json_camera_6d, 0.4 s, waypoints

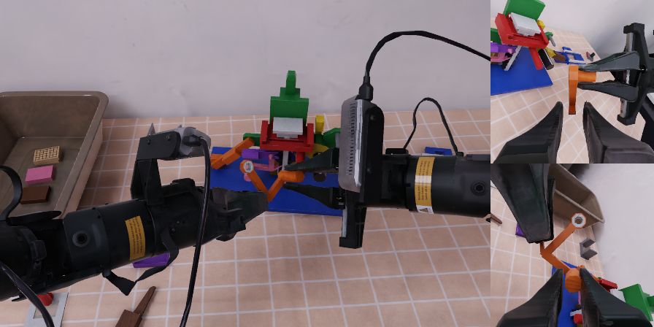R 60 16 481, -81 -2 58, 7 -99 7, 13. L 7 43 464, 81 -14 57, 57 -3 -82, 20. Camera 543, -3 -68 -73
{"right": {"position": [0.060, 0.016, 0.481], "rotation": [-0.576, -0.099, -0.812, 0.074, -0.995, 0.069], "gripper": 0.013}, "left": {"position": [0.007, 0.043, 0.464], "rotation": [-0.134, -0.990, -0.054, 0.567, -0.032, -0.823], "gripper": 0.020}}

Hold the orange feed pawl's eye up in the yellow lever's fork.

{"right": {"position": [0.060, 0.016, 0.482], "rotation": [-0.575, -0.102, -0.812, 0.078, -0.995, 0.069], "gripper": 0.000}, "left": {"position": [0.013, 0.038, 0.471], "rotation": [-0.131, -0.989, -0.063, 0.562, -0.022, -0.827], "gripper": 0.018}}
